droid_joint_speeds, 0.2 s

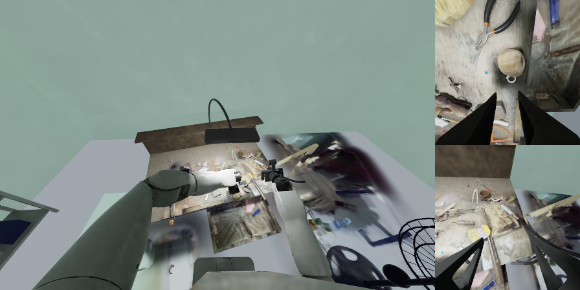R joints 5 -9 -1 97 0 -40 0, 603 -301 222, 79 -10 -61, 0 -99 16, 89. L joints 59 10 -108 -59 40 51 25, 533 -55 65, 1 0 -100, -98 -20 -1, 39. Torso joints -121. Base. Camera 158 58 948, 69 -1 -72, -1 -100 0

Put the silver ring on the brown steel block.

[0.00, 0.00, 0.00, 0.00, 0.00, 0.00, 0.00, 0.01, -0.12, -0.04, 0.16, 0.12, -0.42, -0.04, 0.22, 0.57, 0.000, 0.000, 0.000, 0.00]
